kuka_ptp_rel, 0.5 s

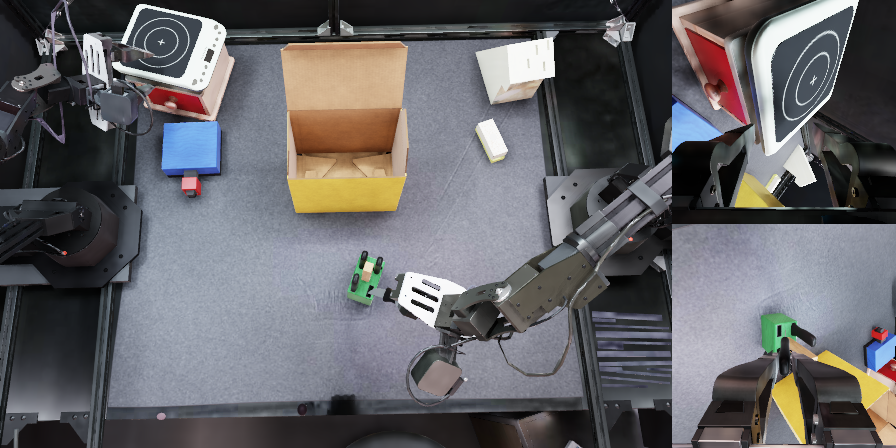R joints 37 -2 15 -29 61 -23, -165 -88 184, 15 45 -88, 29 83 47, 9. L joints 86 -38 64 -65 39 159, 255 333 161, 53 -61 -59, 63 -18 75, 52. Camera -285 9 1010, 29 0 -96, -2 -100 -1

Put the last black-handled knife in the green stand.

R: PTP_REL {A1 -13.93, A2 5.73, A3 -12.96, A4 24.83, A5 8.65, A6 -24.69}
R: GRIP(0.0)
L: GRIP(53.1)
